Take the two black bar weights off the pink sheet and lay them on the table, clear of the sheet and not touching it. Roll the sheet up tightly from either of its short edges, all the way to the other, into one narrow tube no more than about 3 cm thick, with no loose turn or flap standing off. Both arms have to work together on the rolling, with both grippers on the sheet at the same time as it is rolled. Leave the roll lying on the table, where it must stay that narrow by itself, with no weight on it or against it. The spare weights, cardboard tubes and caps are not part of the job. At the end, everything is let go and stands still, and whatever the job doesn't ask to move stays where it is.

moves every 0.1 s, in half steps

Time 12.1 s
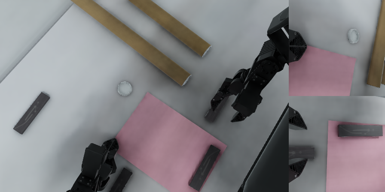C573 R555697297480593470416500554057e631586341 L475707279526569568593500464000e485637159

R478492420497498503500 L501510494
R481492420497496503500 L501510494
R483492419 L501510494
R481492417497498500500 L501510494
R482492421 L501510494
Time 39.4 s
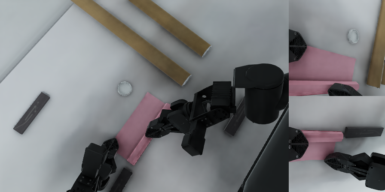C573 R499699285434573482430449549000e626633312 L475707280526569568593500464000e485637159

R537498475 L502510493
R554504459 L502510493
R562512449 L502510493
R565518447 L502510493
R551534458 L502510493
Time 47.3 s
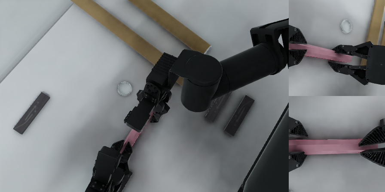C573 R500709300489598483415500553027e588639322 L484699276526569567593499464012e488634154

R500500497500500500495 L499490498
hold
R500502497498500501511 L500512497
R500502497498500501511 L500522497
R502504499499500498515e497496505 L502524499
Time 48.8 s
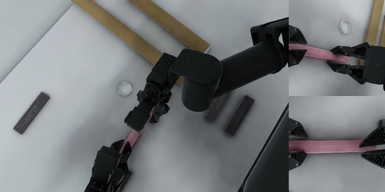C573 R500709299489598482415500553026e588639323 L484698276526569567593500464012e487634154

R498502501502500499511 L502522499
R500502500500500500509 L502518499
R502502499500500500509 L501512502
R502502499500500500507 L501510502
R500502500500500500505 L501508502
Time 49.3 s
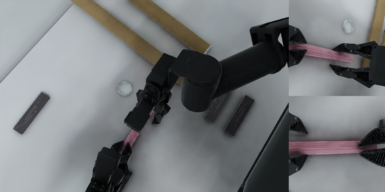C573 R500709299489598482415500553040e588639323 L484701276526569567593499464012e488634154

L501504502
L501496502
L501490502
L500484500
L499484498
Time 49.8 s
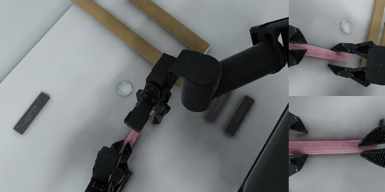C573 R500710299489598482415500553041e588639323 L484699276526569567593499464012e487634154

L499486498
L502492499
hold
hold
hold
hold
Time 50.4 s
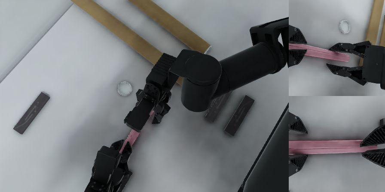C573 R500710299489598482415500553041e588639323 L484698276526569567593499464012e487633152

R502484499500500500515 L502498470500500500540
R500468500500500500515 L502496442500500500540
R496450501501500502511 L502498426498500501535
R493442504 L503496425500500500517
R494444502 L504496429500500500507
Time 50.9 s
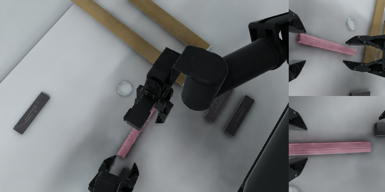C573 R501701299490598482416501554055e587637326 L484696262526569568593500464055e489623142

R502448509 L502498433
R509454514e505472535 L503498443
R508462516e506470536 L502498452
R505466516 L502498462
R503474510 L503500472
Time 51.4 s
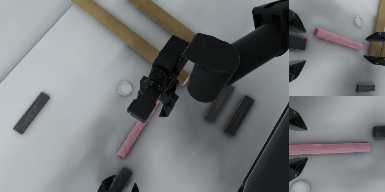C573 R503693302490598483416501554055e588632332 L485695250526569568593500464056e490613133

R504480507 L502500477
R504482507 L500500482
R502482509e502478522 L499500483
R502482506e501476523 L500500484
R500482510 L500500484
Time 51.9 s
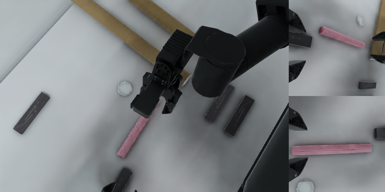C573 R505690304490598483416501554055e589629335 L485695246526569568593500464056e492609131

R502484506 L500500484
R502486506 L499500486
R498488504 L501500492
R496490501
R497492500
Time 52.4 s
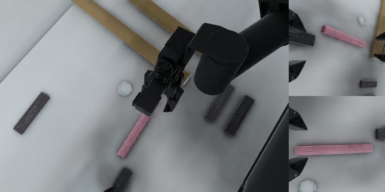C573 R506689305490598483416501554055e590628336 L485695244526569567593500464056e493608130

R497492500
R497492500
R496492498
R497494500
hold
hold
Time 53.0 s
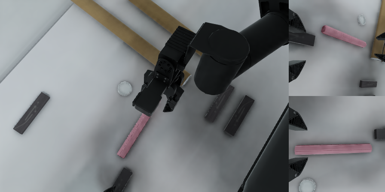C573 R506689304489598483415500553055e590628336 L485695244526569567593500464056e493608130

hold
hold
hold
hold
hold
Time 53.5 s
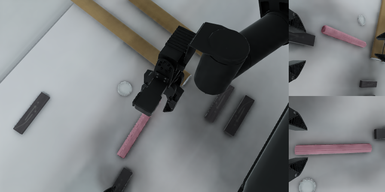C573 R506688304489598483415500553055e590627336 L485694244526569568593500464056e493608130

hold
hold
hold
hold
hold
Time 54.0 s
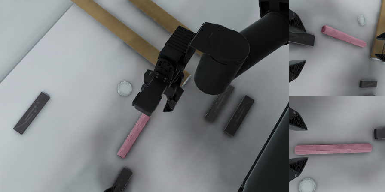C573 R506688305489598483415500553055e590627336 L485694244526569568593500464056e493608130

done
